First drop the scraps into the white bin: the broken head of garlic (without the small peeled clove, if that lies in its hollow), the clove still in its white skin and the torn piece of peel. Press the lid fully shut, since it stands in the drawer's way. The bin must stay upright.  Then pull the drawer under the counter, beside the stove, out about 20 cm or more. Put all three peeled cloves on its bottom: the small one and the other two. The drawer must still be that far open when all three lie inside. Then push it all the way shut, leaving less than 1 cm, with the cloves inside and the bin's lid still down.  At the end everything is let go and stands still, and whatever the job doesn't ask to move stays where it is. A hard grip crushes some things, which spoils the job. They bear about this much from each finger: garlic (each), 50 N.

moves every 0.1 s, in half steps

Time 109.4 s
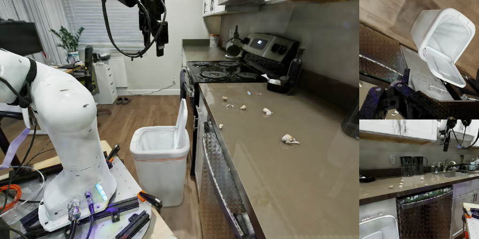C529 R476526405493597524447476581088e387480316

R525514491498502501473
R550528483497504499473
R575540474495506499477
R569536477496504498487
R576538475495502499500
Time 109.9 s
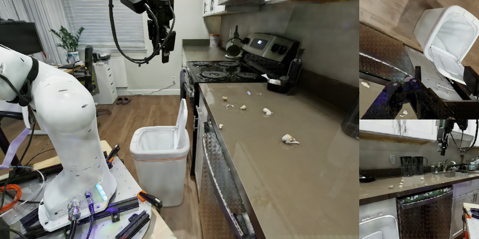C529 R483531402493597523450477583061e390477319

R582538474495502496500
R592542471494504494500
R574532476495502496500
R576534475494502497500
R581534472494502497500
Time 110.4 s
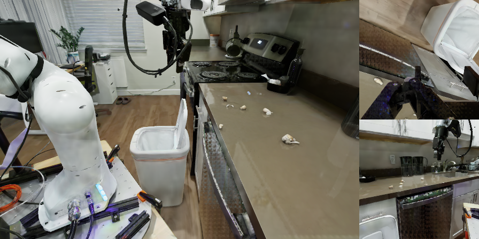C529 R495538398494598520453479586061e396472324

R592536468493502495500
R577526474495502496500
R580528475495502496500
R585528475494502497500
R595534469493502495500
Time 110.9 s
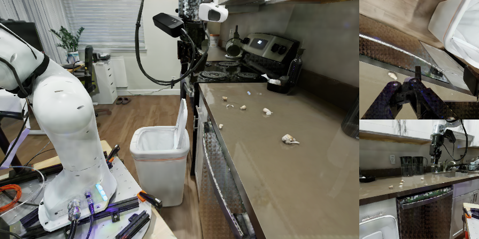C529 R507545394495598518456482588061e403468329

R579526473494502497500
R584528473494502497500
R588530473494502497500
R597534468493502495500
R579526473494500497500
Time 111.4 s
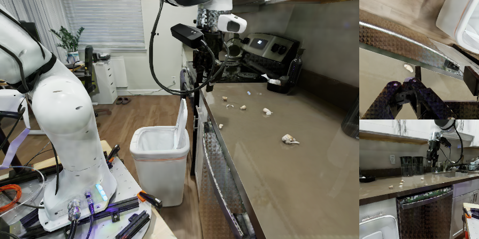C529 R520552389496599516459484590061e412464335

R584530473494500497500
R588530473494502497500
R597534468493502495500
R581528472494502497500
R584530470492500498500
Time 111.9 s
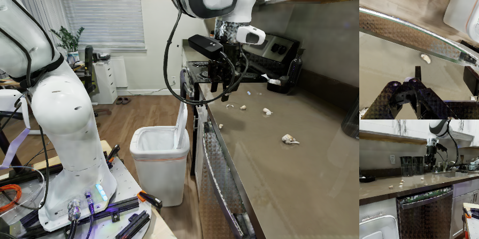C529 R532558385497599513462487591061e423462341

R589530470491502496500
R599534467491502496500
R582528474494500497500
R585530472494500497500
R590530472494502497500
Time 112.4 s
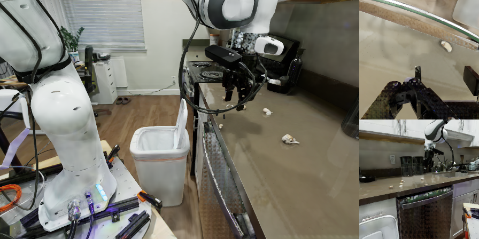C529 R544565380497600509465490593061e435462347

R598530470494502497500
R583524476
R588524477496502498500
R593526477498502497500
R602528474498504497500
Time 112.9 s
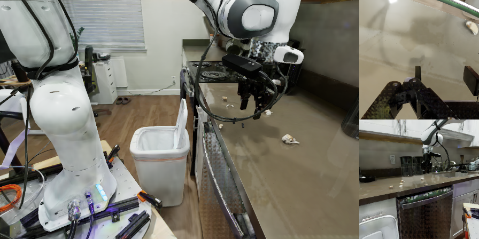C529 R557570375498600506467494594061e446464353

R585522479
R588522477496502498500
R594520479496502498500
R599520476495502496500
R587516478
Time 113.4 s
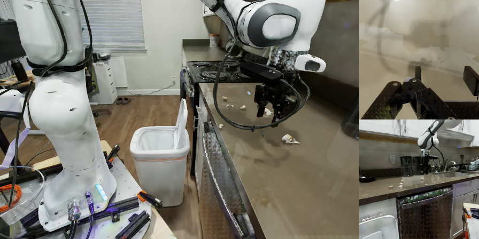C529 R569574371499600503470497595061e457468358

R580516480496502498500
R572512484
R566506486
R558504488500500500500
R547502489
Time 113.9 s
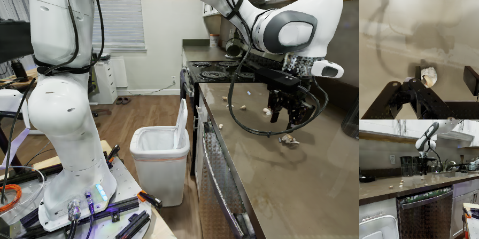C529 R581578368500600501473500596061e467473361

R538500490
R533498493500498500500
R528496493
R527496494
R527498494501500502500
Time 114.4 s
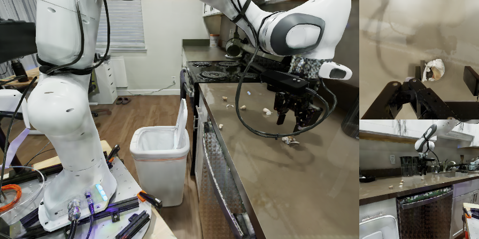C529 R585579367501600500473501596061e470475362

R522496494
R516496496
R511494499
R507492501
R507492501
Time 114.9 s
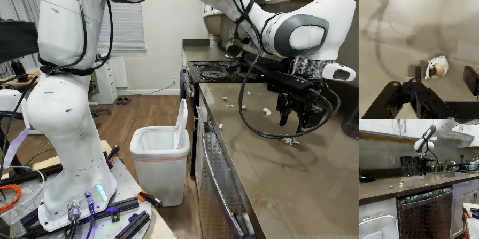C529 R587580366501600499474501597061e472477362

R506492499
R506494499
R503496498
hold
hold
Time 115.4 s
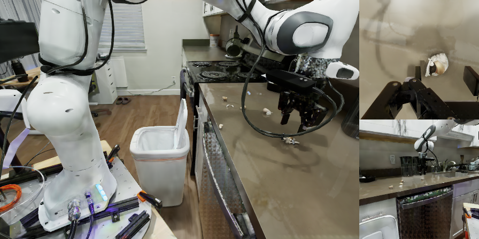C529 R588579366500600500473500596061e473477362

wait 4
R501518502
R501534502
R501540502
R503542501
R505538501
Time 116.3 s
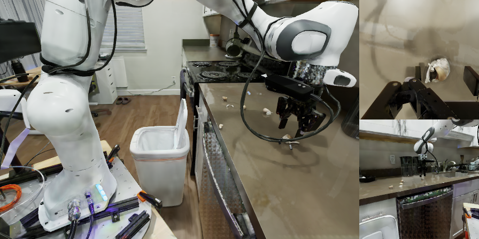C529 R587583366498600500473499596061e474479363

R507534501
R505524501
R503522501
R503520501
R501522502
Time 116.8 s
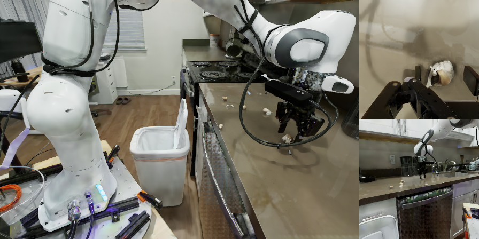C529 R588587366498600500473500596061e476480364

R501524502
R501522502
R501516502
R501510502
R500506504
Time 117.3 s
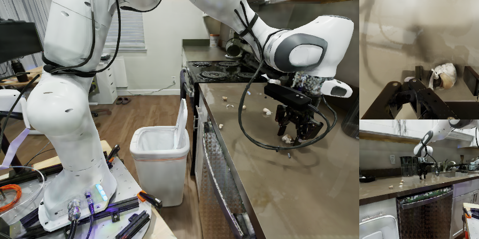C529 R588590365498600499473500596061e477481364

R500506504
R498504504502500496489
R495502503501500497489
R494498501502500499493
R495496499
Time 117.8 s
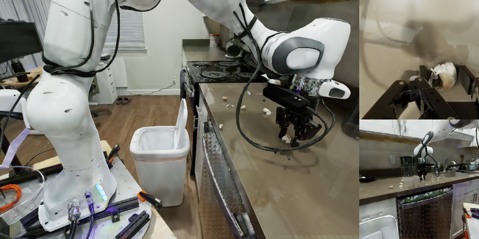C529 R588591366500600500473500596050e477481364

R495496499
R497496499
R498496501
hold
hold
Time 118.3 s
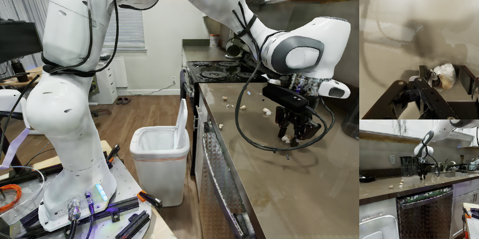C529 R588590366500600501473499596051e476480364

hold
R500500500498500501460
R500500500498500501460
R500500500498500501460
R500500500498500501463
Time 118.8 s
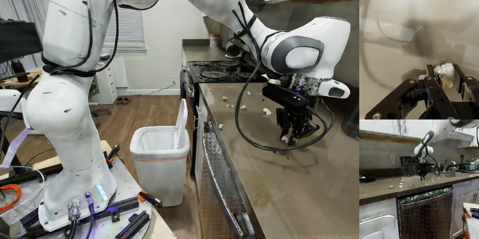C529 R588590366500600501473499596030e476480364

R500500500498500501470
R500500500498500501470
R500500500498500501470
R501500497
R501500497
R501500497
R501500497
R500500500
R500500500
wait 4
R494456506500504500490
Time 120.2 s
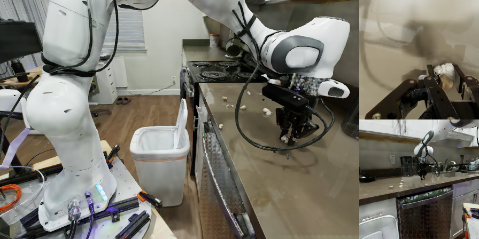C529 R587590366499600500473500596030e476480364

R486412515499508498490
R465410536499512498490
R444424555501512497490
R426450565502512499490
R433480548502508499490
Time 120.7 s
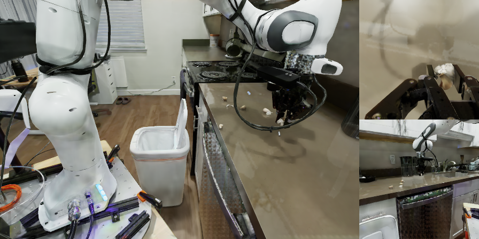C529 R583577374500600499478501597030e469475364

R427496546503508501490
R425502545502508499490
R419504555502510499490
R434502547502508496490
R434500554503508494490
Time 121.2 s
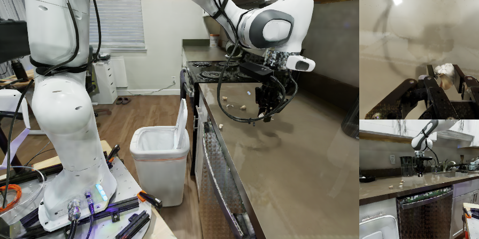C529 R571578383497600498482501598030e462471364

R432500555503508494490
R425502563503508494490
R437502552503506494490
R436502553503508494490
R432502555503508494490
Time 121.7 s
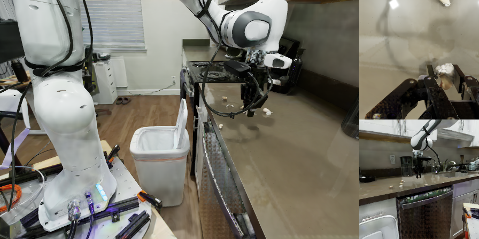C529 R562578393497600498485501599030e456468363

R427502562503508494490
R439500551505506493490
R436500553505508493490
R434500554506508494490
R426500560504510495490
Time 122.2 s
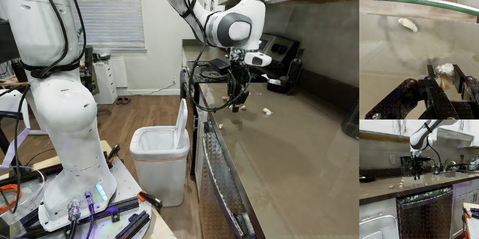C529 R550578404497600498489501599030e450466361

R439500551504506495490
R437500552503506494490
R437502554503508494490
R429502561503510494490
R441502550503508494490
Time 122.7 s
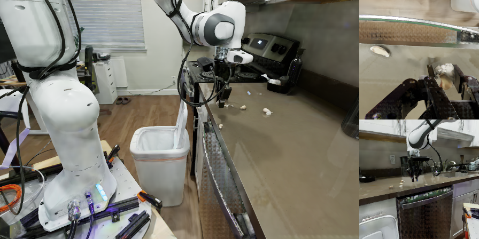C529 R540579413497600498493502600030e446465361

R439502551505508493490
R437502552506508494490
R430502558506508494490
R443502549504506495490
R440502552504506495490
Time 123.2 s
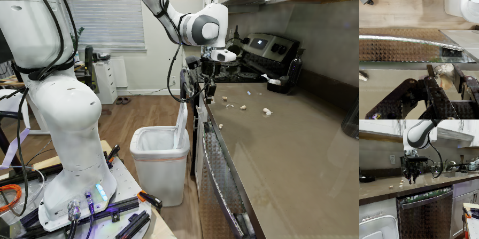C529 R528579425498600498497502600030e442464361

R438502553504508495490
R432502559504510495490
R444502548504508495490
R442502552506508494490
R440502552506508494490
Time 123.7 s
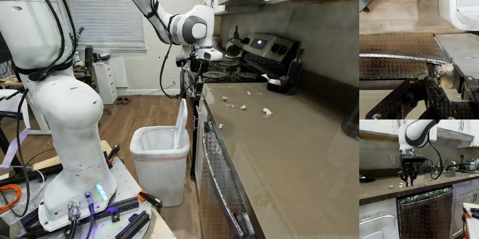C529 R518579435498600498501502600030e440463362

R431504560506508494490
R443502549504508495490
R441506550504508495490
R442510552504508495490
R434514558504510495490
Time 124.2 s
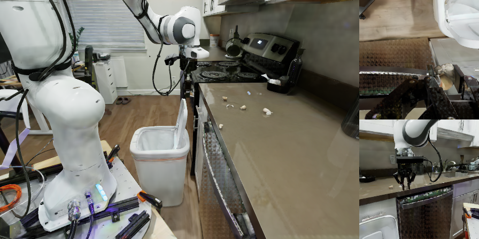C529 R507580445498600498505502600030e438463363

R447514549504508495490
R446524551505508497490
R448532555505508497490
R441540561505510497490
R452536553503508498490
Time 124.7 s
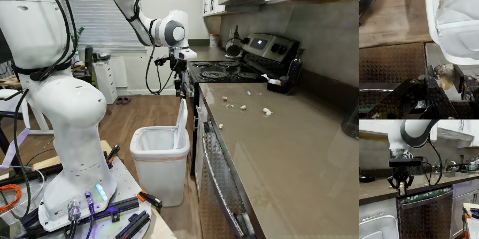C529 R496583455499600498508502600030e437464366

R452542553503510498490
R453546555503510498490
R450552561503510498490
R461544552503508498490
R462552554503508498490
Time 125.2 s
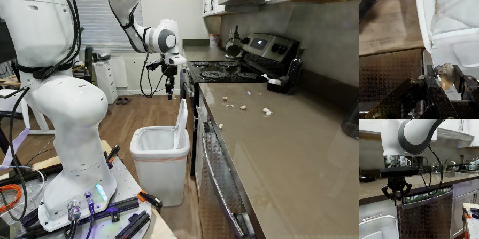C529 R486590463499600498513502599030e439466372

R463558556505510497490
R458566560505512497490
R467556551503508498490
R468562548503508498490
R470568549504510500490
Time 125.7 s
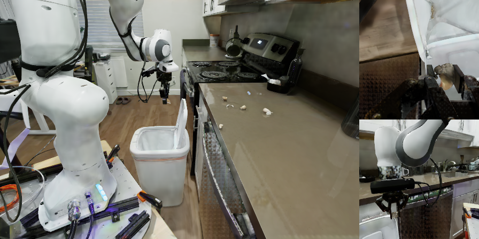C529 R479600470500600498517502598030e441469380

R467578551504510500490
R474566543504508500490
R475572542504508500490
R476578543504510500490
R475586544504510500490
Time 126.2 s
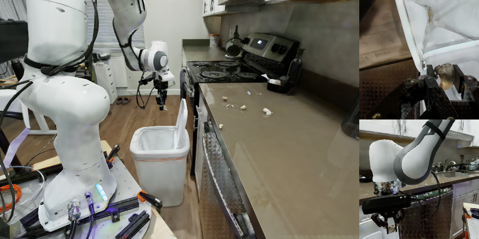C529 R474613475500600498522502598030e443474389

R480572537504508500490
R480578537503508498490
R481580536503508498490
R481590539505510497490
R487574533504508500490
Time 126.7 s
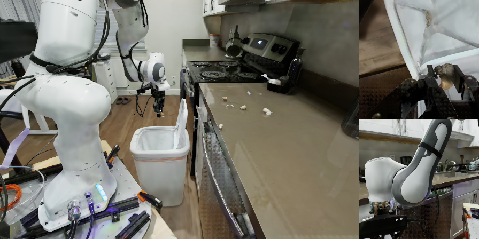C529 R469626479500600498525502597030e446481398

R487578533504508500490
R486582536504510500490
R484590537505510497490
R487574533505508497490
R484580532505508497490
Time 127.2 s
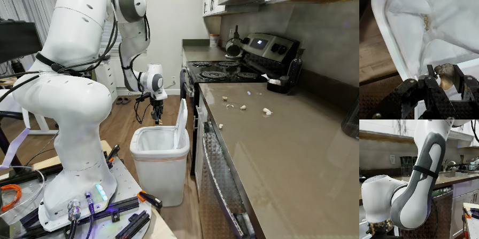C529 R465640483499600498529502596030e446490408

R483582535503510498490
R484586537503510498490
R487574533504508500490
R488570532506508499490
R491562528506508499490
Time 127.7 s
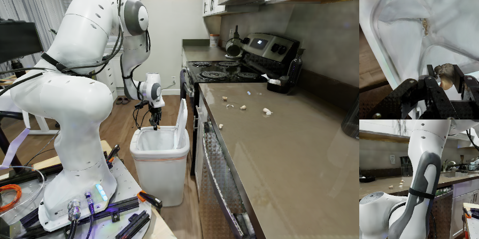C529 R462653487500600497532503595030e446499415

R494554526506508499490
R493546525506508499490
R494538522506506499490
R495532519504506500490
R496528516504506500490
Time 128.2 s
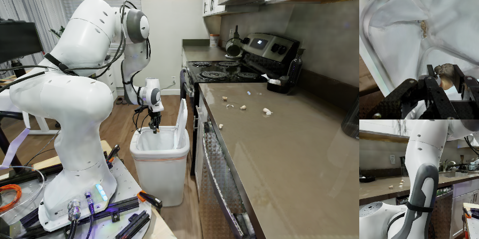C529 R460660489500600498533502594030e445505419

R496526516504506500490
R496524516504506500490
R496524516504506500490
R496520514504506500490
R498514513504506500490
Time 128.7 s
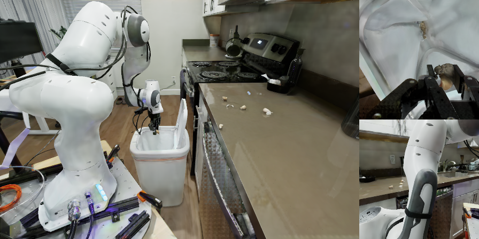C529 R459663490500600497534503594030e445508421

R499510510506506499490
R500506509506506499490
R499504507504506500490
R499504505505506501490
R499504505505504501490
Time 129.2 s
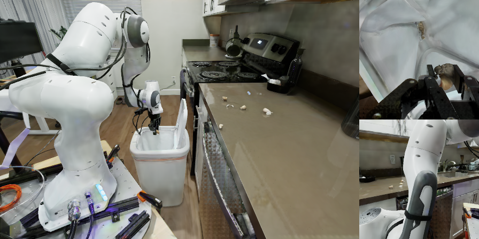C529 R459664491500600498535501594030e445509421

R499504503
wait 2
R498498497
R498498497
R498498497
R498498497
R498498497
R498496497
R499496498
R499496498
R500496500
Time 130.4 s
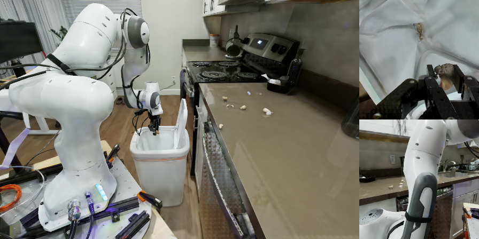C529 R459665491500600500536500593030e445510421

R500496500
R500496500500500500522
R500496500500500500522
R501496497500500500522
R501498497498500501514
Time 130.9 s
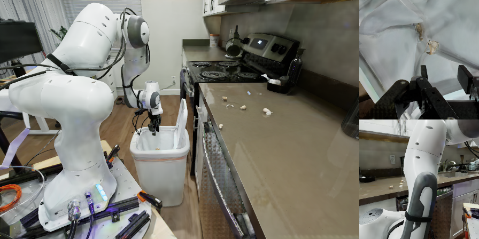C529 R459665491500600500536500593047e445509421

R501498497498500501505
hold
hold
hold
hold
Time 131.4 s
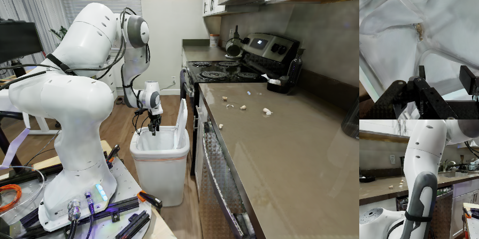C529 R459664491500600500536500593052e445509421

hold
hold
hold
R513454490500504500500
R524408482500508500500
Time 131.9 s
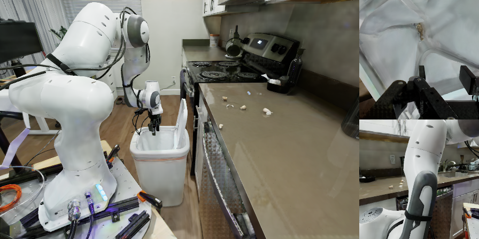C529 R459664491500600500536500593052e445509421

R535366473500512500500
R539338464500514500500
R540330457500514500500
R537330451500514500500
R534336451500514500500
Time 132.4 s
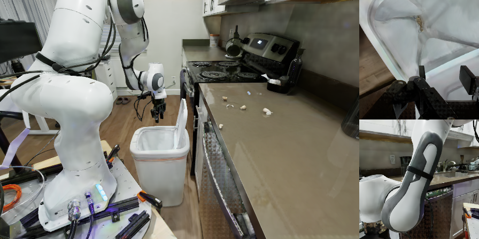C529 R468635487500600500545500589052e444489407

R532340452500514500500
R535344452500514500500
R539346455500514500500
R549352453500514500500
R558356453502516499500
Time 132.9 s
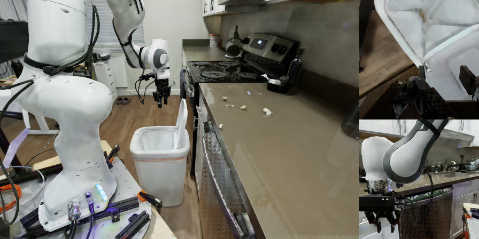C529 R476607479499600499552501585052e441474389

R574366449502516499500
R584376445502516499500
R600392441502518499500
R610404439502518499500
R608430448502516499500
